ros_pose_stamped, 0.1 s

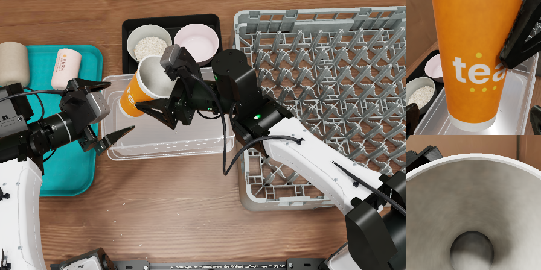R 346 129 259, 23 94 -25, 93 -29 -21, 79. L 317 198 244, 54 -75 -38, -84 -48 -24, 92. Camera 33 34 904, 32 0 -95, -1 -100 0
right_pose: {position: {x: 0.3461, y: 0.1294, z: 0.2595}, orientation: {x: -0.673, y: -0.416, z: -0.438, w: 0.426}}
right_gripper: {position: 0.0786}
left_pose: {position: {x: 0.3174, y: 0.1984, z: 0.2438}, orientation: {x: 0.684, y: -0.473, z: 0.523, w: 0.189}}
left_gripper: {position: 0.0918}

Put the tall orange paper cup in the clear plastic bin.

right_pose: {position: {x: 0.3702, y: 0.1119, z: 0.2225}, orientation: {x: -0.703, y: -0.480, z: -0.393, w: 0.348}}
right_gripper: {position: 0.0754}
left_pose: {position: {x: 0.3102, y: 0.2443, z: 0.2551}, orientation: {x: 0.692, y: -0.450, z: 0.543, w: 0.155}}
left_gripper: {position: 0.0926}
